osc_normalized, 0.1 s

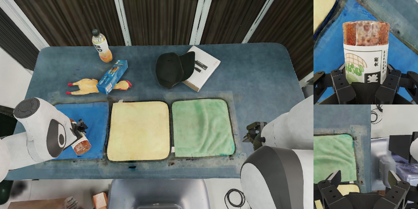R 323 -246 298, -5 2 -100, -100 1 5, 85. L 424 371 56, 0 2 -100, -66 76 2, 60. Camera 241 -10 832, 40 4 -91, 3 -100 -3

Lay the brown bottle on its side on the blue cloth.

[0.000, 0.000, 0.000, 0.000, 0.000, 0.000, -1.00, 0.001, 0.002, -0.023, 0.000, 0.000, 0.000, 0.52]
